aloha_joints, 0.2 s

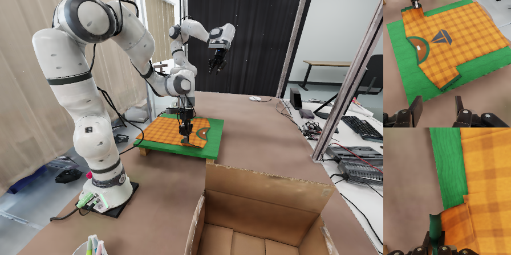R joints 41 -4 18 -143 -17 121 -103, 244 -231 166, 9 -36 -93, 13 93 -35, 12. L joints -49 -37 24 -139 -20 106 91, 300 289 420, -23 -52 -82, -92 40 0, 44. Camera 456 -922 649, -22 84 -49, 97 25 0
[-0.853, -0.647, 0.427, -2.429, -0.353, 1.855, 1.582, 0.50, 0.716, -0.076, 0.321, -2.494, -0.293, 2.116, -1.798, 0.14]

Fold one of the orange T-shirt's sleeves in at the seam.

[-0.853, -0.647, 0.427, -2.429, -0.353, 1.855, 1.582, 0.50, 0.776, 0.161, 0.380, -2.200, -0.432, 1.787, -1.679, 0.00]
